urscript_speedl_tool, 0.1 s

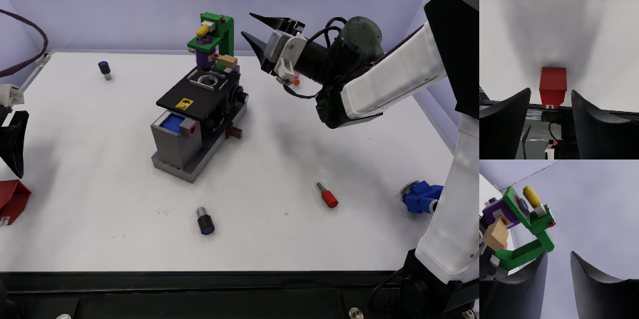R 28 234 525, -90 -27 34, 36 -90 23, 32. L -433 419 318, -1 100 1, 98 1 19, 58. Camera 483, 2 76 65, 100 -3 0

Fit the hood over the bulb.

speedl(in_tool([0.000, 0.000, 0.000, 0.00, 0.00, 0.00]), a=5) # right
rq_move(164) # right
speedl(in_tool([-0.003, 0.001, 0.015, 0.00, 0.00, 0.00]), a=5) # left
rq_move(89) # left
